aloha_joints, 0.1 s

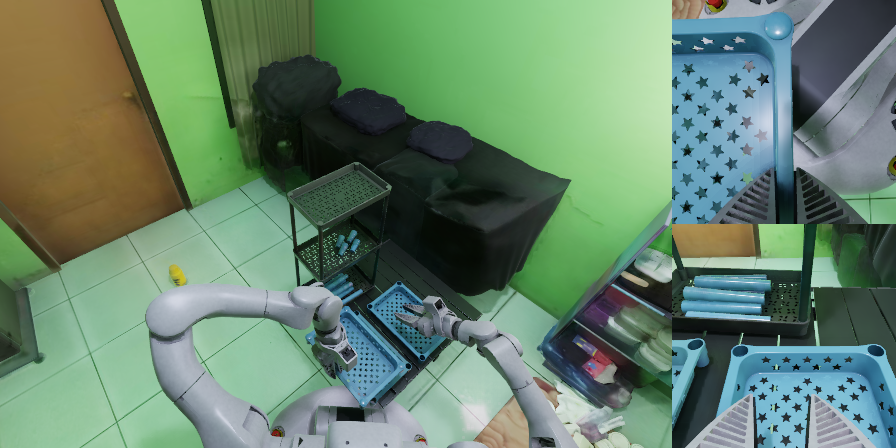R joints -53 -62 13 -130 61 -61 21, 525 -171 78, 56 57 -61, 70 -72 -3, 40. L joints -88 45 122 -140 -48 27 -62, 276 57 125, -12 -12 -99, -69 73 0, 13. Camera -125 59 1187, 70 2 -72, 5 -100 2
[-1.538, 0.791, 2.127, -2.441, -0.845, 0.477, -1.075, 0.10, -0.921, -1.081, 0.225, -2.264, 1.058, -1.063, 0.364, 0.33]

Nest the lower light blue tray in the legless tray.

[-1.578, 0.841, 2.131, -2.480, -0.854, 0.476, -1.100, 0.00, -0.959, -1.050, 0.244, -2.315, 1.072, -1.076, 0.319, 0.35]
